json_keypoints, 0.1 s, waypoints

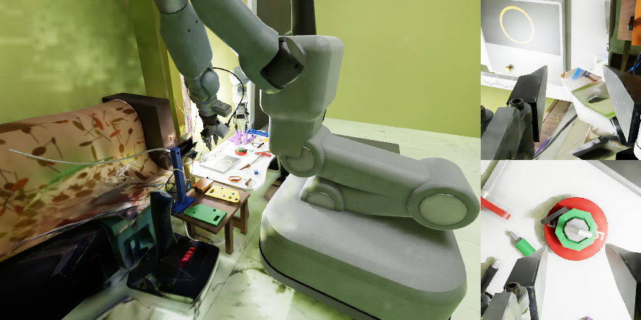R 351 -231 117, -15 21 -97, 83 55 -1, 41. L 307 91 177, 21 -36 -91, 6 93 -36, 38. Camera -223 800 567, 44 -77 -46, -87 -49 -1
{"right": {"points": [369.4, -256.7, 233.2, 325.7, -248.0, 117.7, 376.3, -214.3, 117.1]}, "left": {"points": [282.2, 134.5, 286.0, 308.8, 118.3, 166.5, 305.3, 63.9, 187.3]}}

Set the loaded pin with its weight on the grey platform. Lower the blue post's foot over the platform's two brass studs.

{"right": {"points": [366.4, -259.9, 238.9, 325.8, -244.5, 123.2, 379.8, -218.7, 123.1]}, "left": {"points": [282.0, 176.3, 314.8, 310.6, 166.6, 194.9, 307.3, 110.6, 213.2]}}
